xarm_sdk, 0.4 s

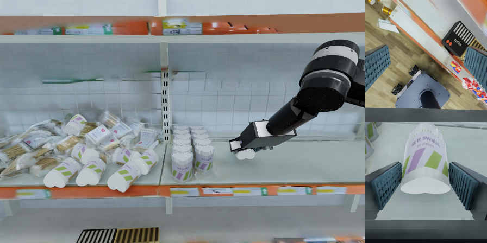R 618 -210 54, 77 0 -64, 4 -100 5, 58. L 357 496 42, 31 1 -95, 64 -74 20, 84. Base. Camera 93 0 318, 95 -1 -30, -1 -100 0
right.set_servo_cartesian([617.8, -209.6, 54.5, 175.6, -49.8, 5.4])
right.set_gripper_position(579)
left.set_servo_cartesian([357.3, 495.5, 41.7, 167.9, -13.4, 43.6])
left.set_gripper_position(850)
base.move(0.0, 0.0, 0.0)

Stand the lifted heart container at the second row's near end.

right.set_servo_cartesian([604.8, -154.8, 97.5, 160.9, -53.6, 35.5])
right.set_gripper_position(534)
left.set_servo_cartesian([357.4, 495.8, 41.9, 167.9, -13.4, 43.6])
